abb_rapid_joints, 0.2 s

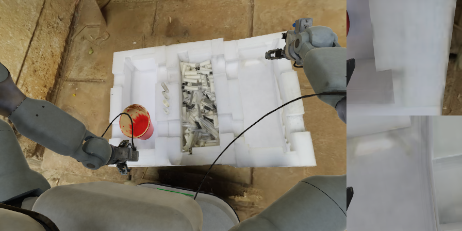R joints 14 45 -75 54 104 -41 1, 664 -380 234, 36 10 -93, 9 -99 -8, 101. L joints 139 56 -42 -136 -83 30 -29, 152 221 218, -1 2 -100, -99 -16 0, 100. Camera 163 -175 1110, 22 24 -95, 14 -97 -21
T_ROB_R: MoveAbsJ [13.6,44.7,-75.1,54.0,103.8,-41.4,0.7], vmax, fine, tool0;
T_ROB_R: g_MoveTo 101.4;
T_ROB_L: MoveAbsJ [139.0,55.6,-42.3,-136.2,-82.6,29.7,-29.3], vmax, fine, tool0;
T_ROB_L: g_MoveTo 100.1;

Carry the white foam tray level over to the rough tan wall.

T_ROB_R: MoveAbsJ [16.4,65.2,-112.2,17.6,114.3,-41.5,-30.1], vmax, fine, tool0;
T_ROB_L: MoveAbsJ [138.8,56.1,-41.7,-136.0,-82.8,29.3,-29.4], vmax, fine, tool0;
T_ROB_L: g_MoveTo 101.4;
